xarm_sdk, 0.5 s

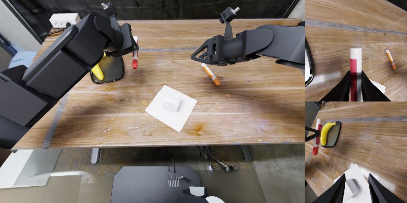R 557 -119 158, 45 61 -66, 38 -79 -48, 38. L 616 92 147, 53 -47 -70, -11 -86 49, 17. Base. Camera 218 27 463, 50 0 -87, 0 -100 0
right.set_servo_cartesian([557.0, -119.1, 157.5, -143.9, -35.9, 2.3])
right.set_gripper_position(325)
left.set_servo_cartesian([616.0, 91.7, 147.0, 145.1, -30.8, 12.3])
left.set_gripper_position(144)
base.move(0.0, 0.0, 0.0)

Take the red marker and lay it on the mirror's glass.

right.set_servo_cartesian([573.7, -167.0, 133.1, -160.5, -30.7, 11.6])
right.set_gripper_position(336)
left.set_servo_cartesian([637.5, 149.4, 113.5, 160.8, -25.6, 10.8])
left.set_gripper_position(0)
